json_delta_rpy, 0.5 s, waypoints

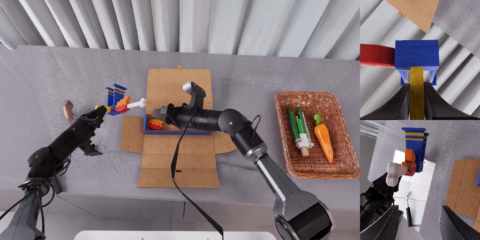R 362 50 230, 33 84 -44, 20 -51 -83, 40. L 406 240 182, 87 -44 -22, 20 72 -67, 12. Camera -3 -10 854, 49 0 -87, 1 -100 0

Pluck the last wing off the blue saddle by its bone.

{"right": {"position": {"x": -2.8, "y": -2.3, "z": 19.0}, "rotation": {"roll": 0.6, "pitch": -2.9, "yaw": -0.3}, "grip": 0.40}, "left": {"position": {"x": 2.7, "y": 1.3, "z": 14.0}, "rotation": {"roll": 16.0, "pitch": -10.9, "yaw": -4.9}, "grip": 0.00}}
